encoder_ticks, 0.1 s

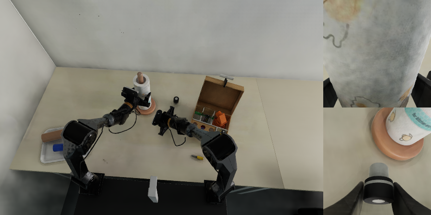R joints 39 107 -54 -75 -6 39, 350 -13 76, 47 47 -75, 88 -34 34, 33. L joints -25 107 -50 0 -35 0, 462 96 171, 88 -37 -30, -39 -92 0, 81. Camera -97 -41 1021, 48 2 -88, 6 -100 1
2486,3270,1437,1193,1978,2486,33,1769,3271,1476,2043,1648,2043,81

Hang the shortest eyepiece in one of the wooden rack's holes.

2468,3244,1432,1244,2041,2369,0,1769,3271,1476,2043,1648,2043,41
